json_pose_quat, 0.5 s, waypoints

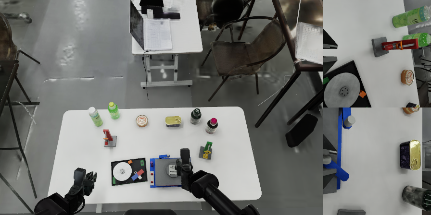R 488 -145 95, 64 6 -76, 8 -100 -1, 21. L 383 321 151, 72 -17 -67, -23 -97 0, 12. Camera 70 -49 1437, 49 2 -87, 3 -100 0
{"right": {"position": [0.488, -0.145, 0.095], "rotation": [0.016, -0.938, -0.036, -0.344], "gripper": 0.021}, "left": {"position": [0.383, 0.321, 0.151], "rotation": [0.047, 0.908, -0.108, 0.402], "gripper": 0.012}}

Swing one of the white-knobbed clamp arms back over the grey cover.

{"right": {"position": [0.484, -0.169, 0.095], "rotation": [0.072, -0.916, -0.208, -0.335], "gripper": 0.019}, "left": {"gripper": 0.013}}
